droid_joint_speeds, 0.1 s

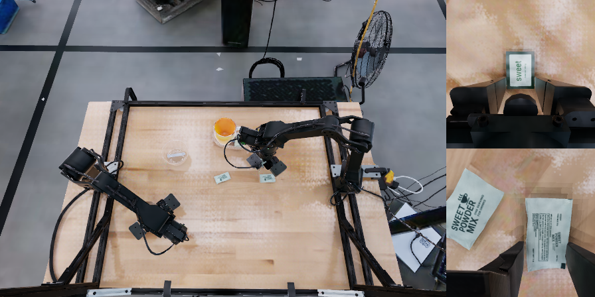R joints -17 109 65 -46 0 -55, 98 -155 19, 1 -1 -100, 80 61 1, 31. L joints -31 109 61 -61 -5 15, -114 254 15, 24 23 -94, 67 -74 0, 37. Camera -302 6 1020, 41 0 -91, 1 -100 0

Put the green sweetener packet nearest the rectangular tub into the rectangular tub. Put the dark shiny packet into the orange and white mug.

[-0.01, -0.05, 0.06, -0.12, 0.00, -0.01, 0.66, 0.00, 0.00, 0.00, 0.00, 0.00, 0.00, 0.59]
